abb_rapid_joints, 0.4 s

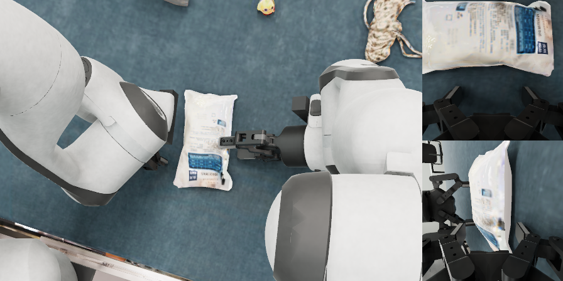R joints 25 25 -16 -142 83 112 -119, 357 -11 48, -19 85 -50, 10 -49 -87, 70. L joints 30 20 -51 -157 -77 179 92, 340 126 11, 7 -32 -94, -98 -22 0, 85. Camera 125 -43 1022, 23 8 -97, 32 -95 0
T_ROB_R: MoveAbsJ [25.3,24.9,-15.7,-141.8,82.5,112.2,-119.5], vmax, fine, tool0;
T_ROB_R: g_MoveTo 69.8;
T_ROB_L: MoveAbsJ [30.0,20.2,-50.6,-156.9,-77.5,179.1,92.4], vmax, fine, tool0;
T_ROB_L: g_MoveTo 84.9;

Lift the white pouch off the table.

T_ROB_R: MoveAbsJ [26.0,27.3,-15.2,-140.8,83.8,114.3,-120.8], vmax, fine, tool0;
T_ROB_R: g_MoveTo 70.0;
T_ROB_L: MoveAbsJ [29.5,19.9,-50.2,-157.0,-75.4,178.6,90.1], vmax, fine, tool0;
